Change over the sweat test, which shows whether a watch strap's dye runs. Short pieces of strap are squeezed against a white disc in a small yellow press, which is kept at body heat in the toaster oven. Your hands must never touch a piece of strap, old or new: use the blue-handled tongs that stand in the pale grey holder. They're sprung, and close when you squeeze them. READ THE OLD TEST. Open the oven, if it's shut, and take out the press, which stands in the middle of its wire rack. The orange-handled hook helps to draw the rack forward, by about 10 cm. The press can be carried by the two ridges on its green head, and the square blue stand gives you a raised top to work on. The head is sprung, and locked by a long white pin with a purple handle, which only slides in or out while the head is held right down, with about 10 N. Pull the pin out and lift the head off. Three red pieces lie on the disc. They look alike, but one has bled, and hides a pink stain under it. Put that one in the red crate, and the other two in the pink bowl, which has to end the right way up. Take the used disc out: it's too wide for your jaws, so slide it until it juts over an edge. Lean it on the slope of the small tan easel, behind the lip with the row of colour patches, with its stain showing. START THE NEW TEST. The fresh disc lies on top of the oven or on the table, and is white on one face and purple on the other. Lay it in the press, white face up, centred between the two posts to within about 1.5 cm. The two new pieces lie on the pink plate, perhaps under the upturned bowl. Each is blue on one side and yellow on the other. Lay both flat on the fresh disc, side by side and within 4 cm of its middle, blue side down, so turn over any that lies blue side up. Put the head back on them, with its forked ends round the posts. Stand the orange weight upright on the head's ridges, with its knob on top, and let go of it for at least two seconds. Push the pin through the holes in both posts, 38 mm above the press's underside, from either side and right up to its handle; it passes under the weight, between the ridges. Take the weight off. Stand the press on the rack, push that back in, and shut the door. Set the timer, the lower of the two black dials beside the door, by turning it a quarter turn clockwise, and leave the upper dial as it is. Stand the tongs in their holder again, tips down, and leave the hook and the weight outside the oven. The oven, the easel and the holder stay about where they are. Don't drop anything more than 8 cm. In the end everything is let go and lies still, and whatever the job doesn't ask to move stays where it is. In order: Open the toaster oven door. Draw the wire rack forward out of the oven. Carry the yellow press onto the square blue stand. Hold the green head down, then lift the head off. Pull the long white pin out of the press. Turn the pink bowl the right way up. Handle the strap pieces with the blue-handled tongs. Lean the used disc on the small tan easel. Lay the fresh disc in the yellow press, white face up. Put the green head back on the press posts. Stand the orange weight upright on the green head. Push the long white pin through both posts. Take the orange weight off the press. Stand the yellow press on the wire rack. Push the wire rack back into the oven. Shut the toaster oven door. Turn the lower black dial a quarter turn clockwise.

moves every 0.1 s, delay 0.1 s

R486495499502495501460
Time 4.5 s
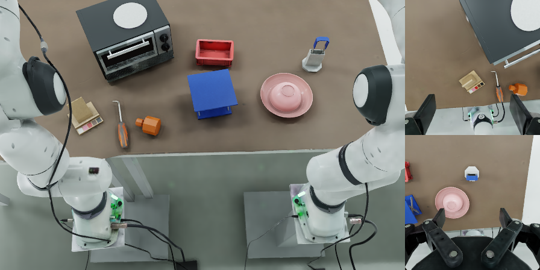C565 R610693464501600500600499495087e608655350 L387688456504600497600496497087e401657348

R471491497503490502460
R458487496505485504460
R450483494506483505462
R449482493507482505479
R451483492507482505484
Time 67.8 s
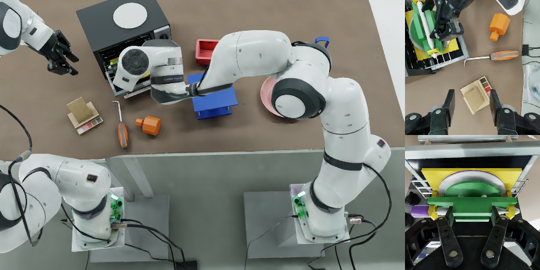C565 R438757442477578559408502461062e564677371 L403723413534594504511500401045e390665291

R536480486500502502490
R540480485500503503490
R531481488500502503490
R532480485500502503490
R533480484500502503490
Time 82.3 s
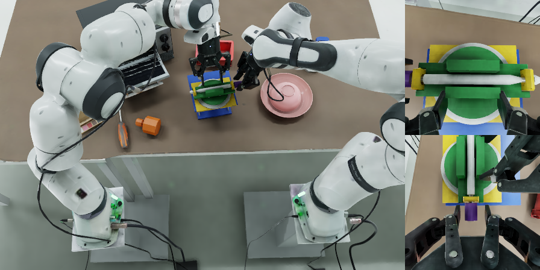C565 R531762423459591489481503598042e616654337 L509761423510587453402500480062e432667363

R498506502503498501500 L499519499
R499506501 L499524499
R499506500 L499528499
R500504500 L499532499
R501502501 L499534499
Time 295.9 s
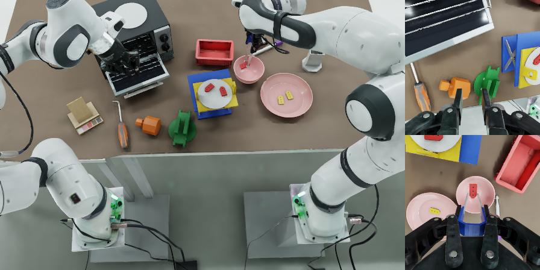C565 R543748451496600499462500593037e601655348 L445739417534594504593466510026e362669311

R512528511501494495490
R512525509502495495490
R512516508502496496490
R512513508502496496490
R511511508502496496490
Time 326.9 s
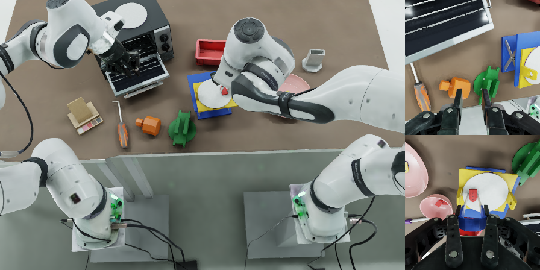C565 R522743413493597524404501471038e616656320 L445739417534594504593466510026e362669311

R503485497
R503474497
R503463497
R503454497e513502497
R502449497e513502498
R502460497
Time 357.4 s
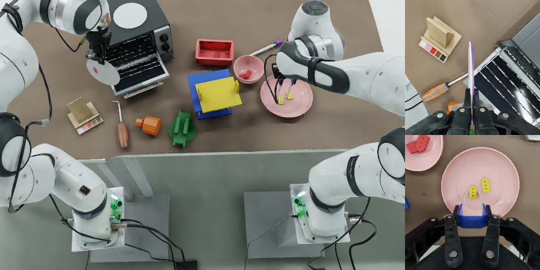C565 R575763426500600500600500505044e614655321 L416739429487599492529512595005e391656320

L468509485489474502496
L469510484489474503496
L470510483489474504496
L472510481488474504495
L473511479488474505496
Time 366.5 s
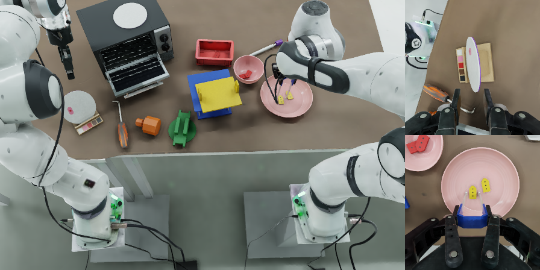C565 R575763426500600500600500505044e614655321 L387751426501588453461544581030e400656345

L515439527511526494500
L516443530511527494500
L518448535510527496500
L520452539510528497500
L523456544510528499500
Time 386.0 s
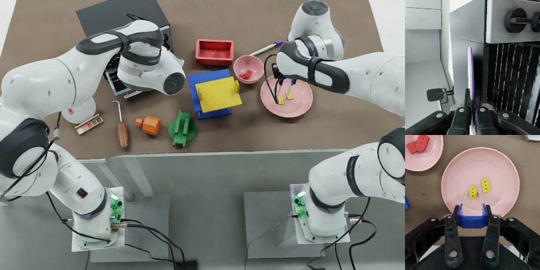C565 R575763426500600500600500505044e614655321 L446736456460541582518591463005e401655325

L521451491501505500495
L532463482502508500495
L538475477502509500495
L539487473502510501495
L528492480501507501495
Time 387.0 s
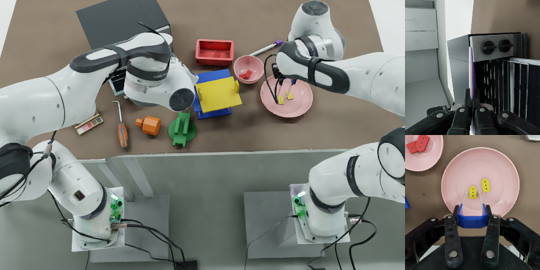C565 R575763426500600500600500505044e614655321 L465732440474545585511589456005e395656317

L531492478502508498495
L535494474502509498495
L530492480503507498495
L531493478503508497495
L533493477503508497495
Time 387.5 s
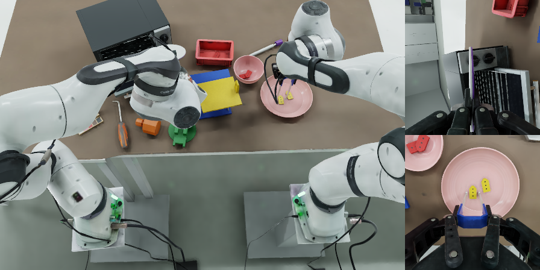C565 R575763426500600500600500505044e614655321 L476735430482546587505589455005e394656316

L537495473502509497495
L531493479502507497495
L533494478502507497495
L535495478502508497495
L540497474502509497495
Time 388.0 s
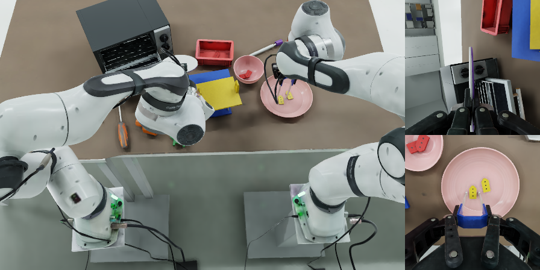C565 R575763426500600500600500505044e614655321 L485737420490546588501589454005e394656316

L535497480502507497495
L537499479501507497495
L540501477501508497495
L545503474501509497495
L539500480501507497495
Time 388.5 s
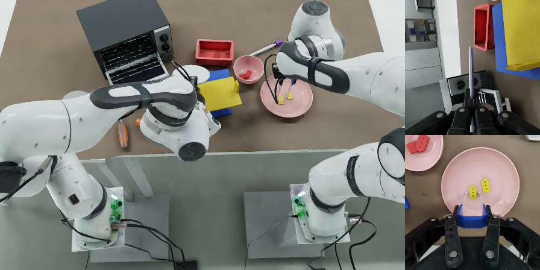C565 R575763426500600500600500505044e614655321 L495740410500545589497589455005e395656316

L541500479501507498495
L545499478501508498495
L550500475501509497495
L545498480501507497495
L542503485501507497495
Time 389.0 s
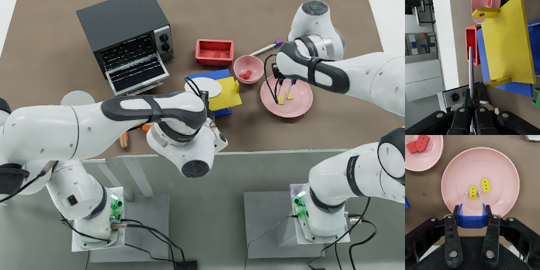C565 R575763426500600500600500505044e614655321 L503744401507546589493589455005e398656317

L539506491502506497495
L537507494502506497495
L536505496503506497495
L532503501503505496495
L528503504502503496495
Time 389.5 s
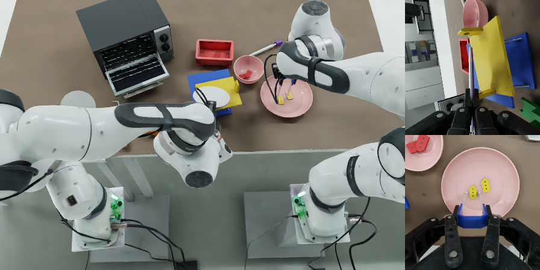C565 R575763426500600500600500505044e614655321 L509749396511546588491589455005e403655319

L524504506502502496495
L522505506501502497495
L520507507501502497495
L519509508501502497495
L518511509500501497495
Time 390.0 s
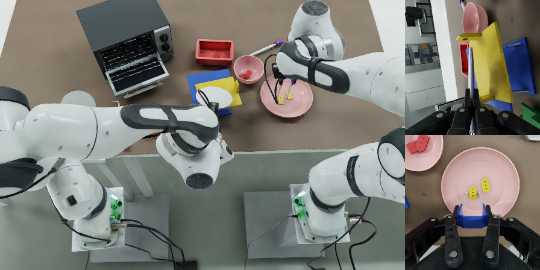C565 R575763426500600500600500505044e614655321 L511750396513545589490589456005e405655321

L517510508
L516508508
L515508508
L515508508
L515508508
L515508508
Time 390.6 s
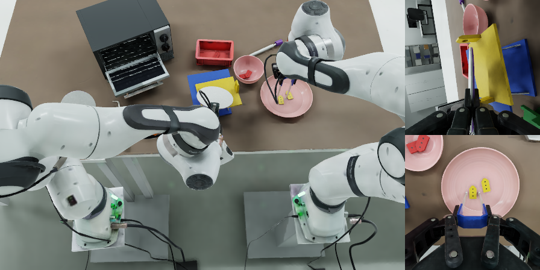C565 R575763426500600500600500505044e614655321 L512751397514544589491590457005e406655321

L514508507
L512506505
L508504503
L504501501
L501495500
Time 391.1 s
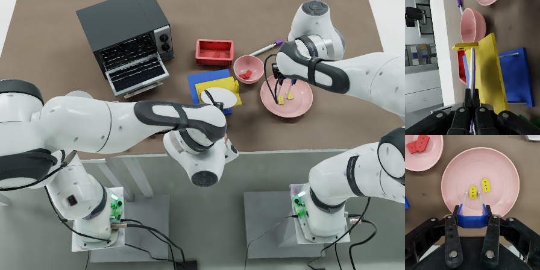C565 R575763426500600500600500505044e614655321 L515756399514546588493589454005e411655325

L500488499503501500495
L501485499503502499495
L500486499503502499495
L498488498
L497492498
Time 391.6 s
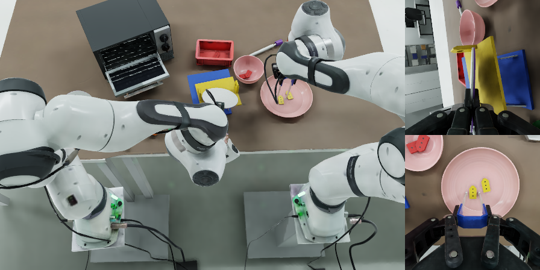C565 R575763426500600500600500505044e614655321 L516754399515545588493589456005e412655325

L496496498
L495500498
L495502498
L497502498
hold
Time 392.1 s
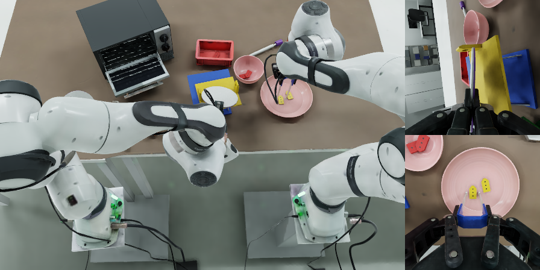C565 R575763426500600500600500505044e614655321 L515753399515544589493590457005e410655324

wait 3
L501502505
L501504510
L501507515
L501510519
L501513521
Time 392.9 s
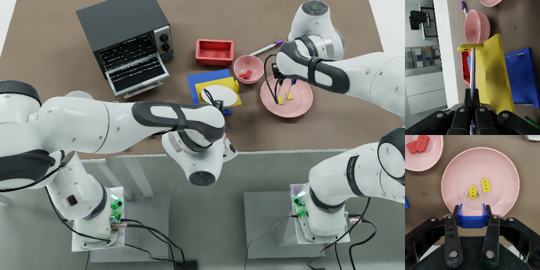C565 R575763426500600500600500505044e614655321 L515752401516542589491591459005e410655324

L501515521
L501517521
L501517521
L502519518497499499496
L503520514497499499496
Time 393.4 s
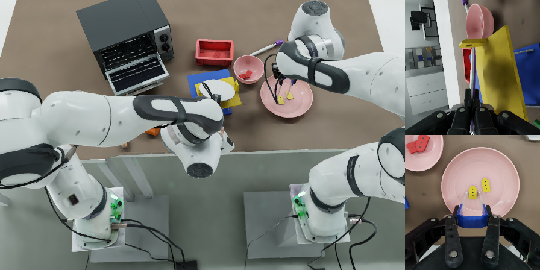C565 R575763426500600500600500505044e614655321 L513754407516542589490591459005e411655326

L504518510497499498496
L505515507498499498496
L505513505498499498525
L505513505497499498525
L505512504497498498525
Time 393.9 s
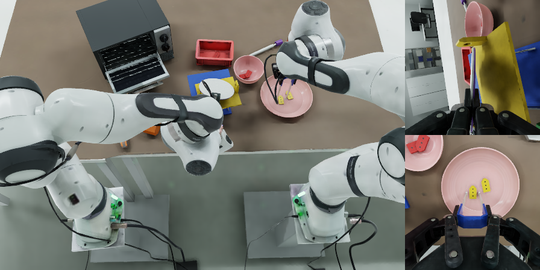C565 R575763426500600500600500505044e614655321 L513755408516542589490591459017e412655327

L505512505497498498513
L505510505
L505507504
L505503503
L504500502
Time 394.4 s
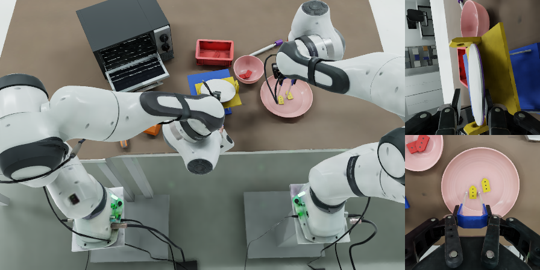C565 R575763426500600500600500505044e614655321 L514759409515544588492590456030e414655329

L502498500
L500497499
L499498499
L498498499
L498503497
L497508494
L495510486
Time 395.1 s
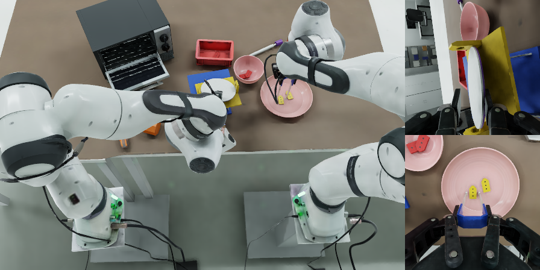C565 R575763426500600500600500505044e614655321 L515759410516544588492590456030e415655329

L494512479
L494510479
L492506478
L491503480
L489501482
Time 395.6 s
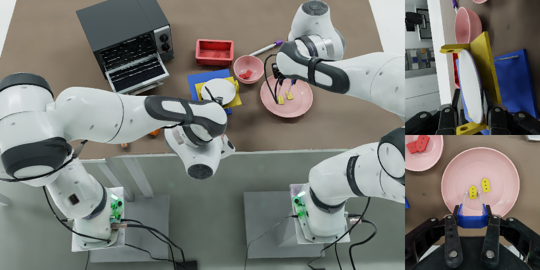C565 R575763426500600500600500505044e614655321 L515762405518545588492589456030e416655329

L488500483
L487499484501497501500
L486498484501497501500
L485498484501497501500
L484497485501497501500
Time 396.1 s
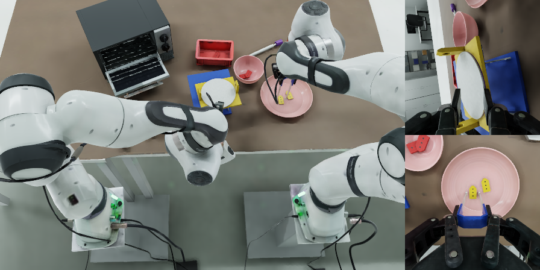C565 R575763426500600500600500505044e614655321 L516763401519545588491589456030e416655328

L484496487501497500500
L484495490501496500500
L484495492501496500500
L485495493501496501500
L485496493501497501500
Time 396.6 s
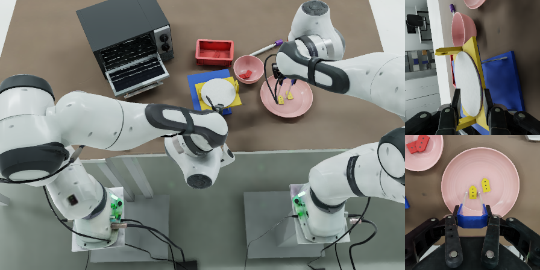C565 R575763426500600500600500505044e614655321 L515763399518545588491589456030e415655327

L486496493501497501500
L488496494
L491496496
L495497498
L498498500
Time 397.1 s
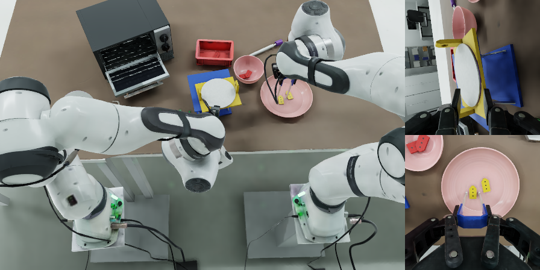C565 R575763426500600500600500505044e614655321 L512762397516544588493590457030e413655326

hold
L502501501
L502502501
L502502501
L502502501
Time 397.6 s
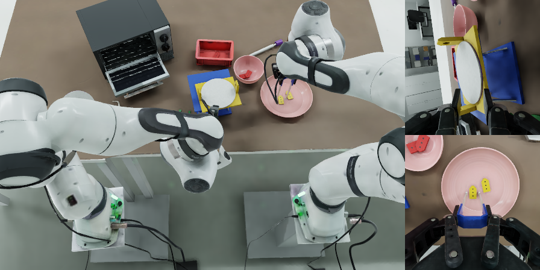C565 R575763426500600500600500505044e614655321 L511761397516544589492590457030e411655325

L502502501
L502502501
L502502501
L502502501
R500502499 L499489495498500499500
R500504499 L496475490496500498500
R499506499 L495466486495501498500
R499507500 L490454490492502495500
R499509501 L484449496489503493500
R498509502 L478450502486503493500
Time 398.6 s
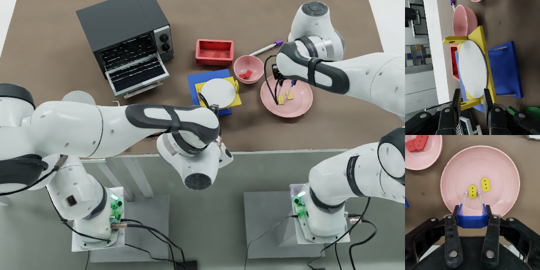C565 R575764426500600499600500505044e614655321 L511753395515551584493586449030e402655321

R498508502 L470454506485503492500
R498506502 L465458506484503492500
R498505503 L465466504485503492500
R498504503 L463470504484503493500
R498504503 L461474504483502493500
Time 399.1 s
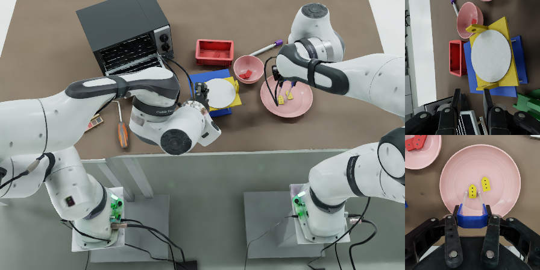C565 R576765426500600500600500505044e614655321 L501737399521566572499574432030e381659316

R498504503 L464477504484502493500
R498504502500500500460 L461479506484502493500
R499504501499500499460 L458482507484501494500
R499503500499500499460 L458484506484501495500
R499503500499500499463 L456485506483500495500
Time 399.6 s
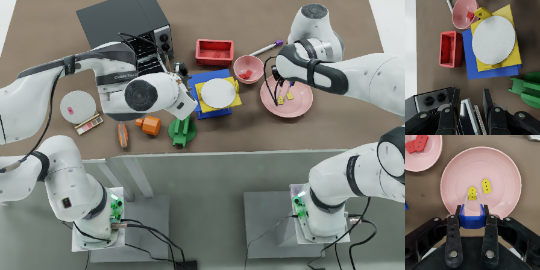C565 R575765426500600501600500505037e614655321 L487729405526579556504557418030e363667317

R499503500499500499463 L456486507482500495500
R499503500499500499463 L459485508483500495500
R499503500 L459486510483500495500
R499502500 L459487511483500496500
R500502500 L462488510484500496500
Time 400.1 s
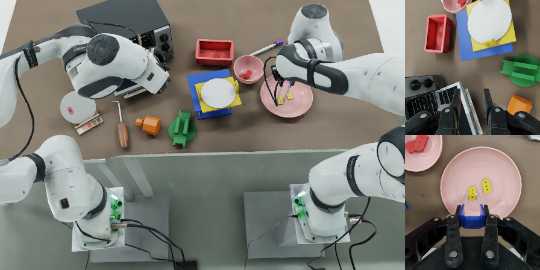C565 R575765426500600501600500505037e614655321 L470726409530588537507537407030e351675319

R500502500 L461489511483500497500e483515506
R500502500 L460491512482499497500e487512506
R500502500 L460492513483499498500
R500495500 L458494516483498498500
R500487500 L458496516483498498500
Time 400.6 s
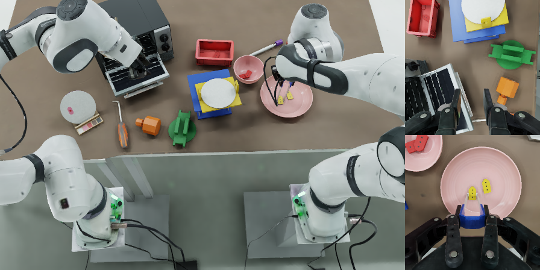C565 R575765426500600501600500505037e614655321 L455724413532593516509514401030e346679321

R500481500 L460497515484498498500
R500481500 L472496511489498499500
R501474500 L486495507494499500500
R502470500 L496495503
R502467499 L501496501
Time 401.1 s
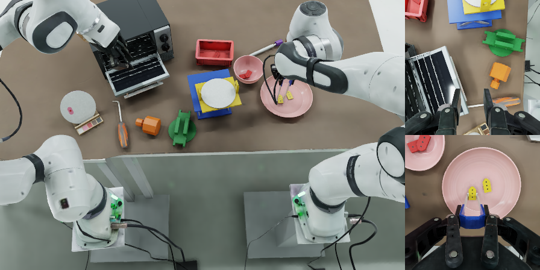C565 R574763427501600500600499506037e614655321 L445724417534594504510501400030e345680323

R502471499 L501497502
R503472497 L500497502
R503473496 L499497503
R504473495 L499498503
R504473494 L499499502
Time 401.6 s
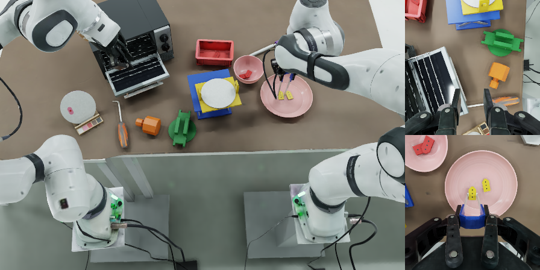C565 R574758428501600499600499506037e614655321 L445723417534594504509500400030e345680324

R504473494 L500500502
R504473493
R504474493
R504477493
R504480494
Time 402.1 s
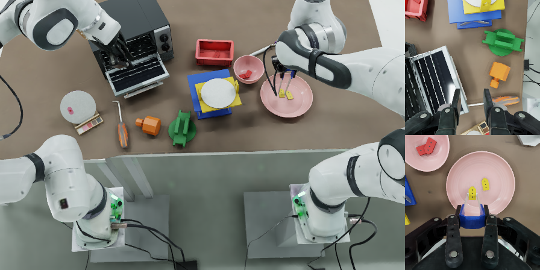C565 R574754428501600499600499506037e614655320 L445723417533594503510500401030e346679324

R504483494
R504484493
R504484493
R504484493
R504485494
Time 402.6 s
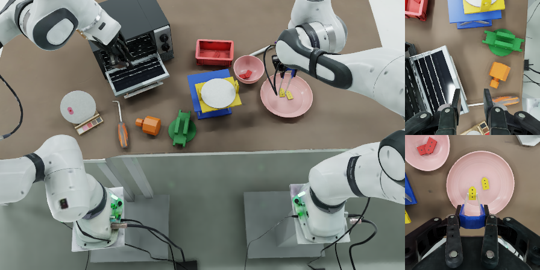C565 R574753427501600499600499506037e615656319 L445723417533594503511500401030e346679324

R503489496
R502495498
hold
R499504500
R499505500
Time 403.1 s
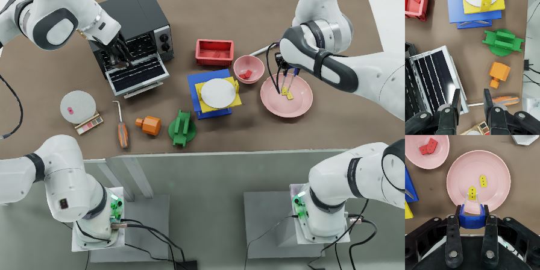C565 R575749426501600500600499505037e616657316 L445723417533594503511500401030e346679324

R499505500
R499505500
R500504501
R499503502
R499502502
R499502503
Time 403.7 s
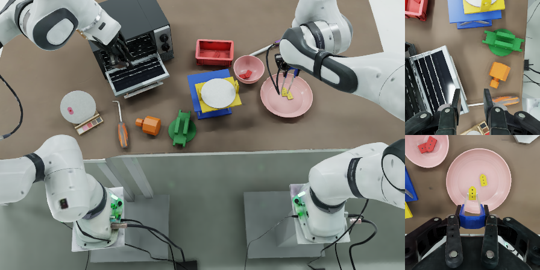C565 R575749426501600500600499505037e616657316 L445723417533594503511500401030e346679324

R499501503
R499501503
R499500503
R499499503
R499499502
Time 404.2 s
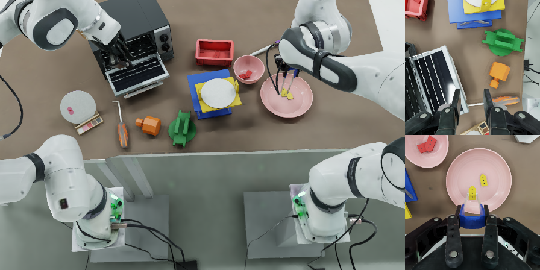C565 R575750426501600499600499505037e615656316 L445723417533594503511500401030e346680324

R500499501
R500499501
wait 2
R488478500500494500490
R477457500500488500490
R459444498500483500490
R447439496499480500490
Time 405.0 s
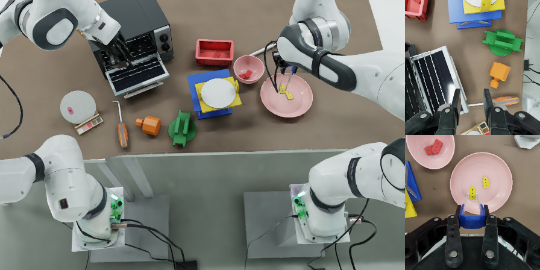C565 R571745427500600501600499510037e615656317 L445723417533594503511500401030e346680324

R445452494498481500490
R449466495497482500490
R454477498497484499490
R467486499496488499490
R466489499496488499490
